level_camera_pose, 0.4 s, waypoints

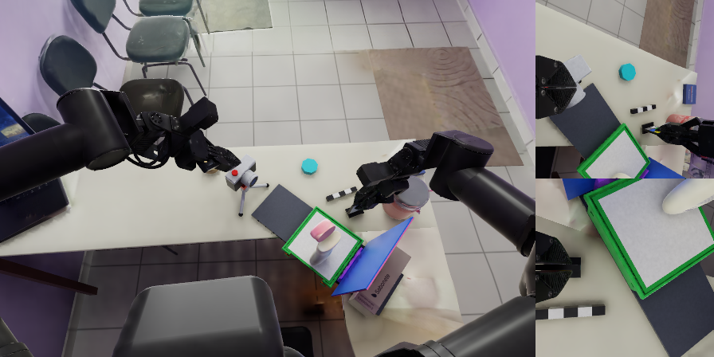R 264 853 345, -32 94 -12, -34 0 94, 6. L -85 701 394, 62 77 15, 24 0 -97, 0. Camera 919, 0 89 45, 100 0 0
R566713336468594488466500594006 L479675348562577515524500403000

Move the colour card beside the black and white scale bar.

R566715336469594487464501593000 L479675348562577516524500403000
